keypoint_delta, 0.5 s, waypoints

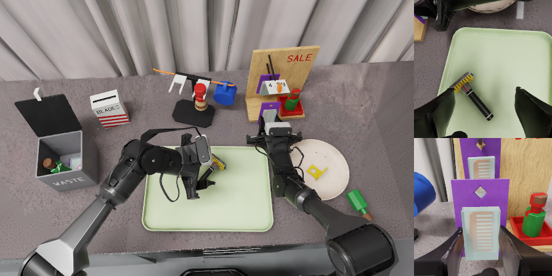R 173 750 448, -9 16 98, 100 4 8, 38. L -16 703 270, 55 81 19, 13 14 -98, 69. Camera 848, -2 89 46, 100 2 0

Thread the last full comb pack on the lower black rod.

R503480514508469503488466502 L500500500501501496499499504
